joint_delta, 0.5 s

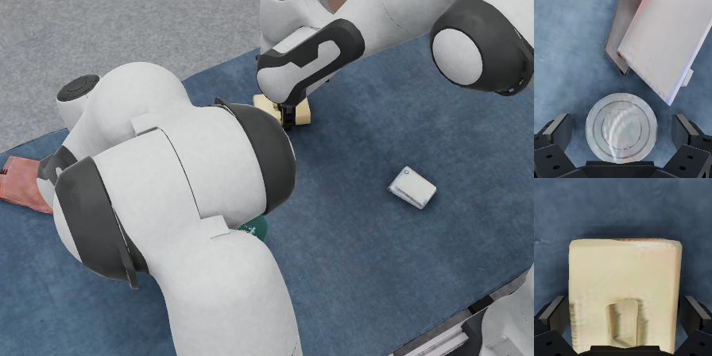R joints 6 36 5 -110 -5 146 81, 607 -133 9, -1 0 -100, -93 37 1, 85. L joints -11 28 8 -122 -14 134 123, 504 208 17, -26 -9 -96, -34 94 0, 78. Camera -75 298 1075, 45 -26 -86, -50 -87 0

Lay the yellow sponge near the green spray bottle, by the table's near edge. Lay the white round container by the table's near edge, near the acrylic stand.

R502491498493498506506460 L500497500498500499501460
